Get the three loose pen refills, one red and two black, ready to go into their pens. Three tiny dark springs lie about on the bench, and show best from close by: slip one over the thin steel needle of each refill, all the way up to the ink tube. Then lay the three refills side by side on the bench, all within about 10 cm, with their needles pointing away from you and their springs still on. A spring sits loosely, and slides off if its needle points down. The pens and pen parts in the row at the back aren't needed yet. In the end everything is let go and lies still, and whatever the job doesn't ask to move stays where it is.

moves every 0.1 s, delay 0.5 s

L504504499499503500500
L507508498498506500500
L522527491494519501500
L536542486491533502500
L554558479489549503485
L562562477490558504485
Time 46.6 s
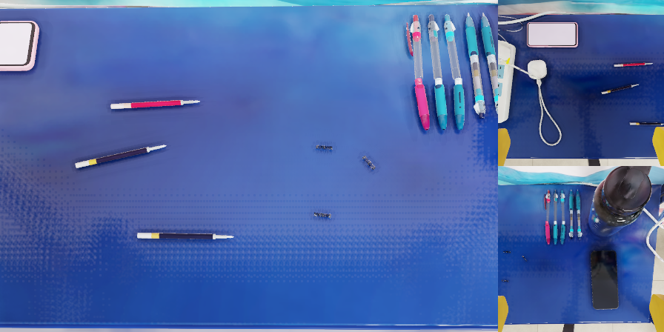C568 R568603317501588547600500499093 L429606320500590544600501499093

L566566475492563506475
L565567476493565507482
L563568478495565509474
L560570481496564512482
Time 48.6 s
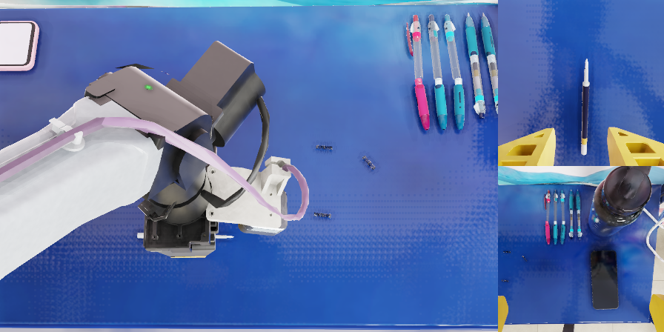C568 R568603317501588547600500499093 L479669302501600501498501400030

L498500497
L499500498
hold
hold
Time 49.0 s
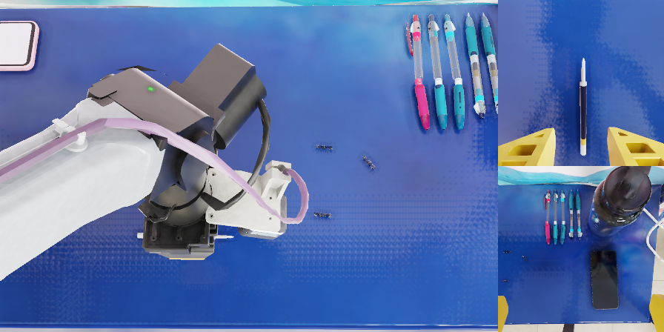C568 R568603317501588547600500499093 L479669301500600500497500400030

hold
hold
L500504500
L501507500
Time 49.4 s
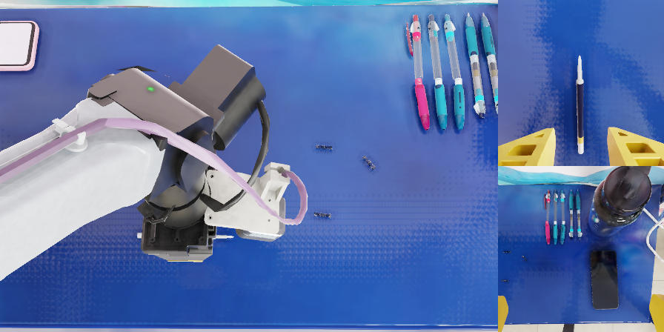C568 R568603317501588547600500499093 L479669301499600499497499400030

L502513501
L506517504
L508518507503500498500
L509516509504500497500
L509512511505499497500
L509509511505499497500
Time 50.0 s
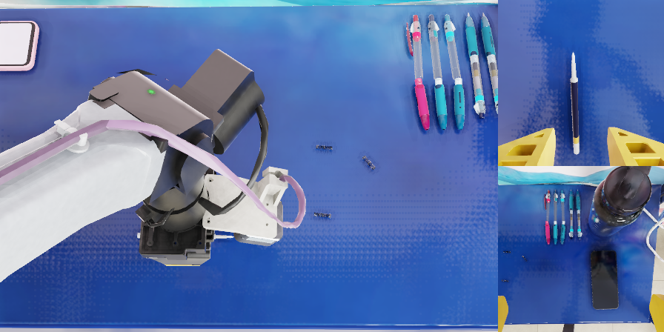C568 R568603317501588547600500499093 L478670300498600498497498400030

L508506511504499497490
L507505509504499497490
L506503509504499497494
L506502508504499497500
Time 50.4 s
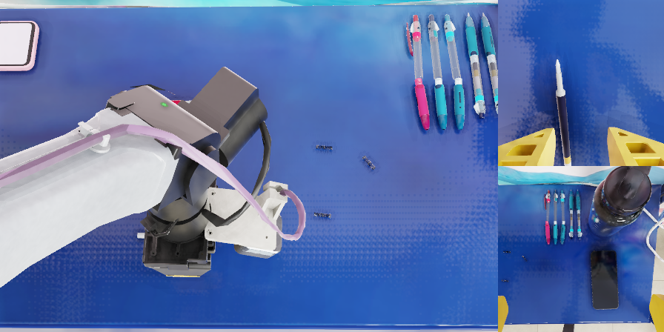C568 R568603317501588547600500499093 L477676298496600495496495400030

L506501508504499497500
L506501508503499497500
L506500508503499497500
L506500508503499497500
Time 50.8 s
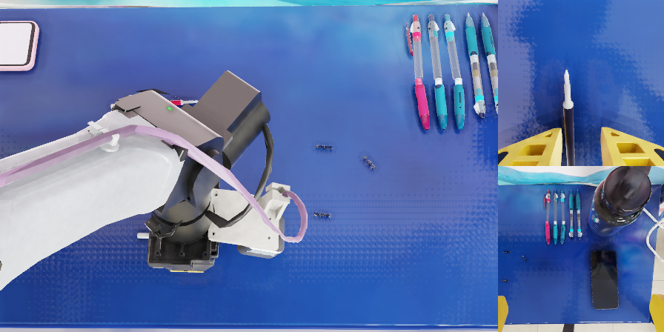C568 R568603317501588547600500499093 L478678298496600496495496400021

L505500507503499498500
L503500506502499499500
L502500504
L501500502
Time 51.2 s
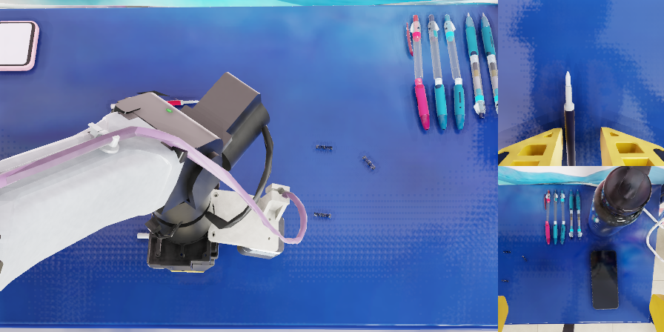C568 R568603317501588547600500499093 L478678299497600496495496400021

L501499502
L501500502
L501499502
L501499502
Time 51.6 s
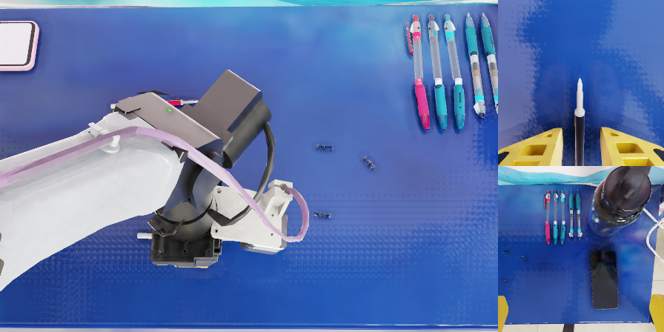C568 R568603317501588547600500499093 L479679300498600498495498400021

L501500502
L501499502
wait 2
L500500500500500500479
L500500500500500500479
L499500499500500500494
hold
L499494498
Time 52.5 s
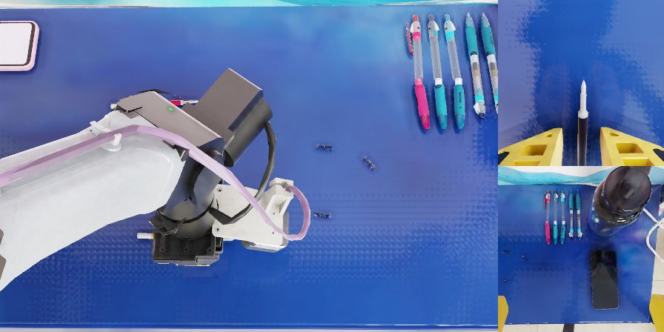C568 R568603317501588547600500499093 L480679300498600499496499400020

L499489498
L501479499
L503469500
L516472505500502501496
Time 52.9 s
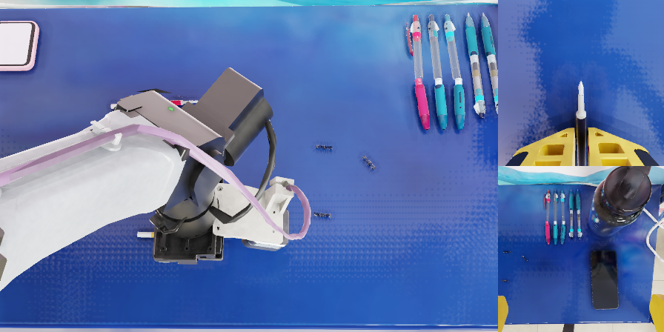C568 R568603317501588547600500499093 L480679301498600499496499400004

L527478507500504503496
L539490508499506505496
L541503509497507507496
L528512504497505507496
L514515501498503506496
L502512497498501505496
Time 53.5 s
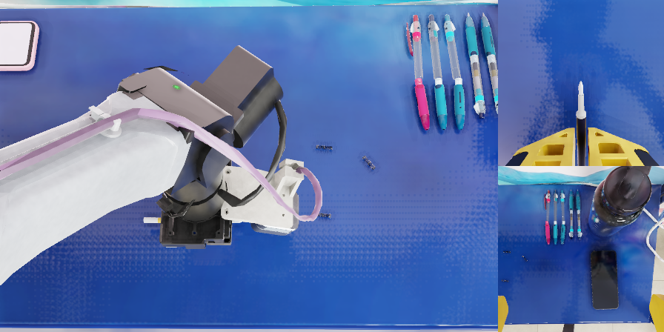C568 R568603317501588547600500499093 L484672304500600501495501400004

L499508498499500503496
L501502499
hold
hold
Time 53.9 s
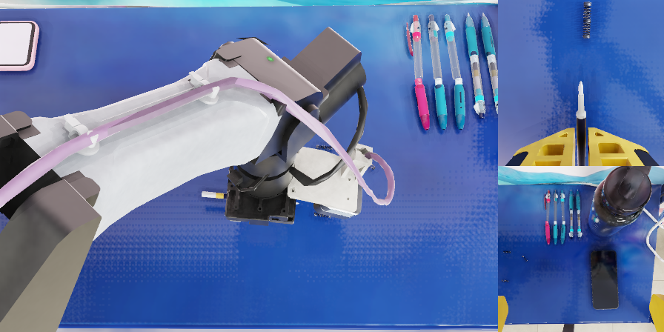C568 R568603317501588547600500499093 L498674309497600501488501401004

L502499500
L502499500
hold
hold
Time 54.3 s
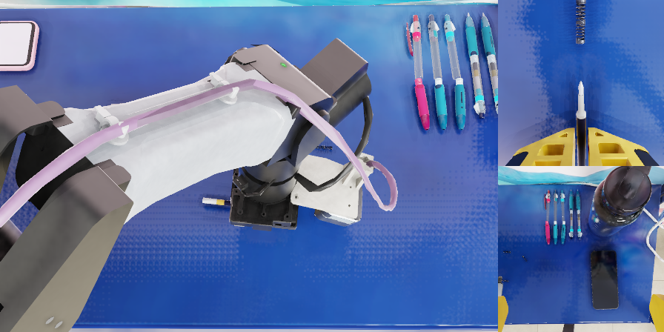C568 R568603317501588547600500499093 L498677308493600499488498401004

hold
hold
hold
hold
L501502500
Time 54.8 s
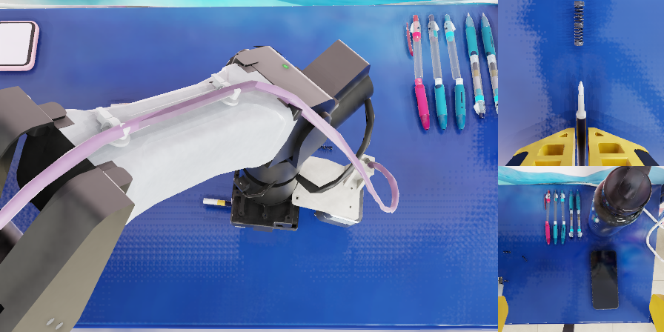C568 R568603317501588547600500499093 L498677308493600499488498401004

L503503500
L504504500500501500496
L505504500
L505503500
L506502500
L506501500
L505501500
L505501500
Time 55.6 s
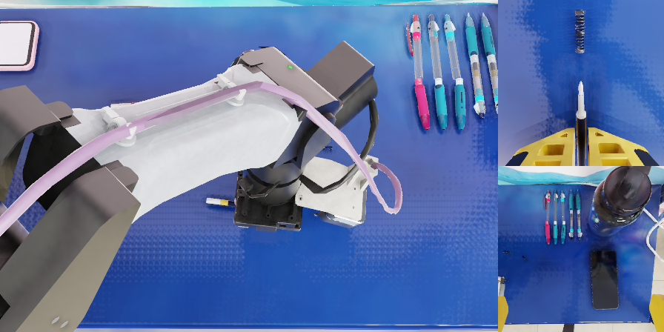C568 R568603317501588547600500499093 L499677308493600499487499401004

L505501500
L503501499
hold
L499501499
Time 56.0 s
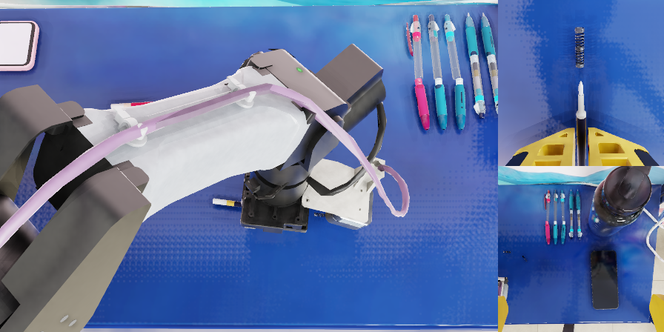C568 R568603317501588547600500499093 L500678308493600500487499401004

L499501499
L499501499
L499501499
hold
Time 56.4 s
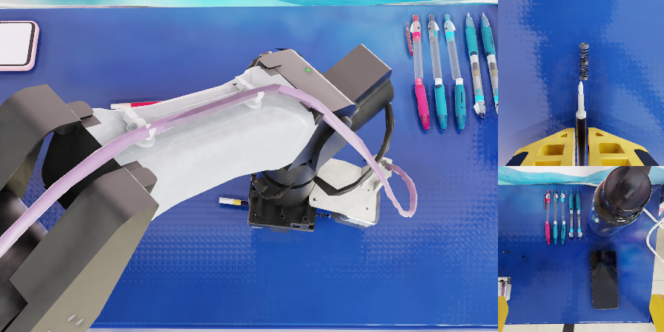C568 R568603317501588547600500499093 L502678308493600500487499401004

hold
hold
hold
L500501500500502500496
L500501500500504500496
L500501500500504500496
L500501500500503500496
L500501500500503500496
L500501500500503500496
L501501500
L502501500
L502501500
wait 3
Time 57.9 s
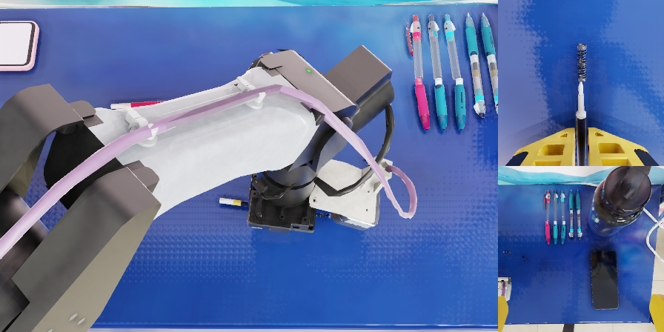C568 R568603317501588547600500499093 L502678308493600500485499401004

hold
hold
hold
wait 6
L502500499
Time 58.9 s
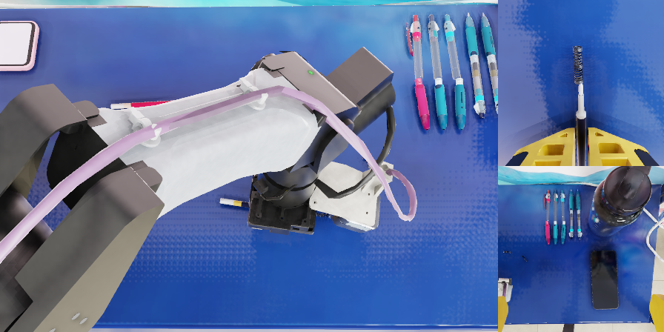C568 R568603317501588547600500499093 L502678308493600500484499401004

L504500499
L506500498
L505500498
L504500498
L503500498
L504500497
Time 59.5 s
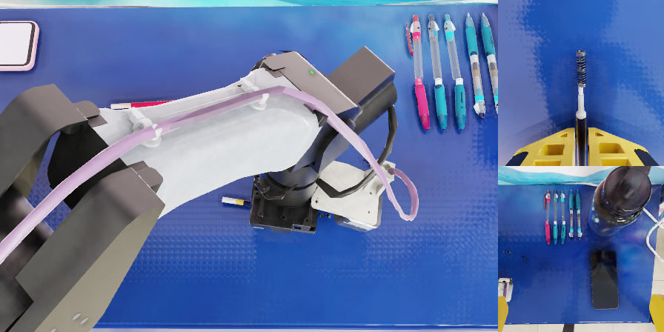C568 R568603317501588547600500499093 L503678308493600501484499401004

L503501497
L503500496
L502500496499497501496
L502500496499497501496
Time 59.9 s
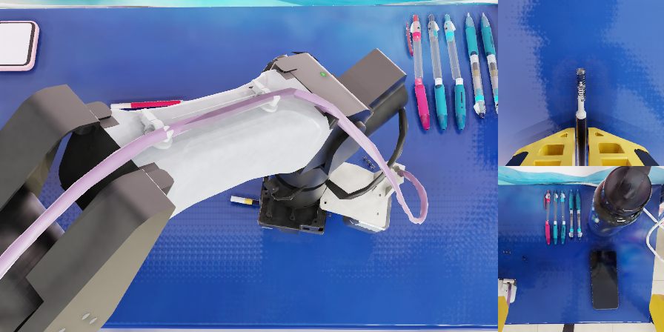C568 R568603317501588547600500499093 L505678308494600501482500402004

L502501496498497502496
L500500496498497502496
L498501496498497502496
L494501494498497502496
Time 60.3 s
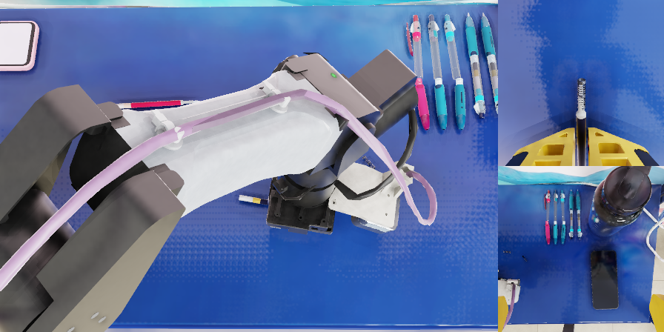C568 R568603317501588547600500499093 L508678309495600502481501402004

L494500494498497502496
L494501495498497502496
L494501495498497502496
L494501495498497502496
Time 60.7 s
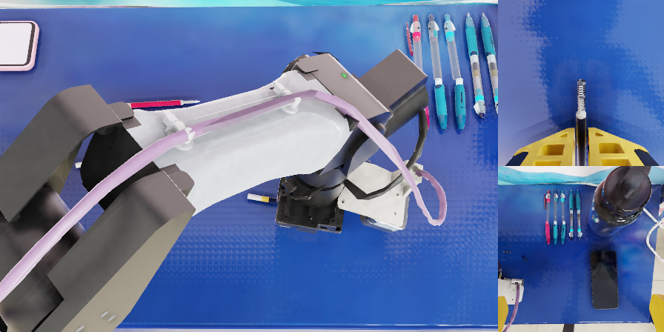C568 R568603317501588547600500499093 L510678309495600502481501402004

L494501495498498502496
L495501495498499502496
L495501496
L496501497
L497501498
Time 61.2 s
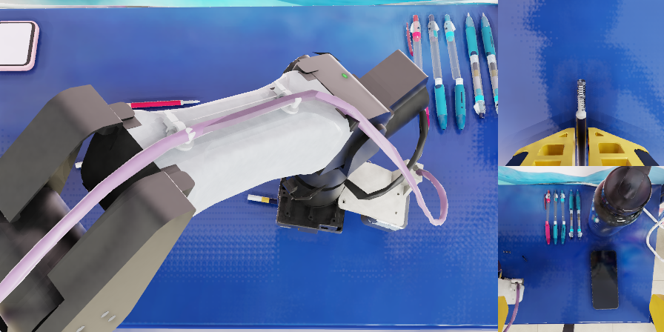C568 R568603317501588547600500499093 L510678309495600502482501402004

L497501498
L498501498
L497501498
L498501498
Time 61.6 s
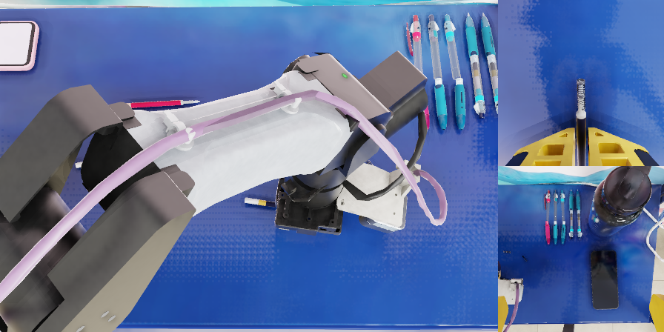C568 R568603317501588547600500499093 L509678308494600501484500401004

L498500498
L498501498
L498501498
L498500499
L498500499
L498501499
L501499499499500498496
L503498499499499495496
L505486499497498486496
L508475500496497478496
L512463504498485470496
L521452513503473464496
L527448517510456458496
L530450519514443454496
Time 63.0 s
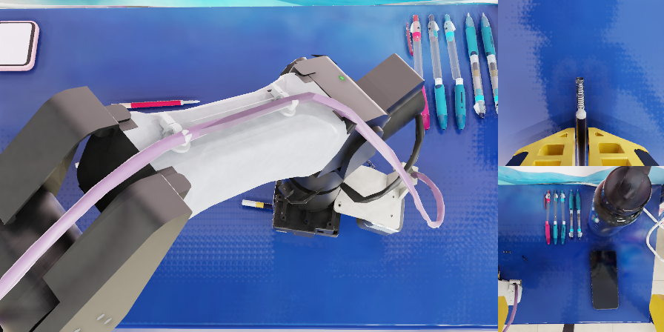C568 R568603317501588547600500499093 L508678307494600500484500401004

L528457522519433456496
L530459530523427459496
L532461536525424469496
L529462539524420476496
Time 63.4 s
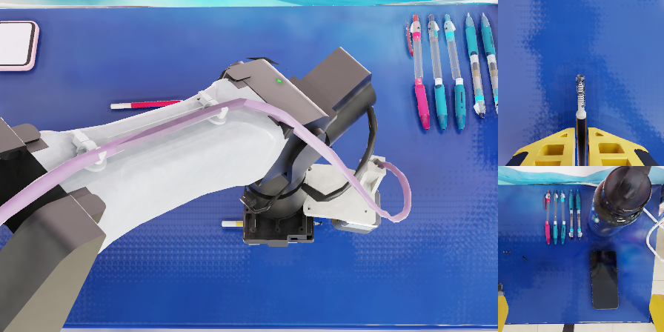C568 R568603317501588547600500499093 L503673303510599496500496400004

L522464539518423482496
L517468536513427487496
L510476530499443492496
L504486521486458496496
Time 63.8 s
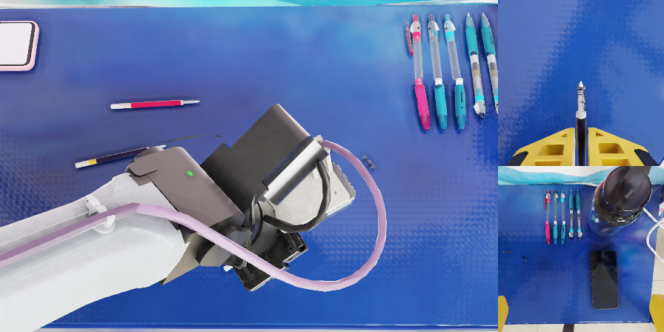C568 R568603317501588547600500499093 L502670299527594522556503417004

L501497513475474497496
L502507507467484498496
L506514500467492497496
L511516496470497496496
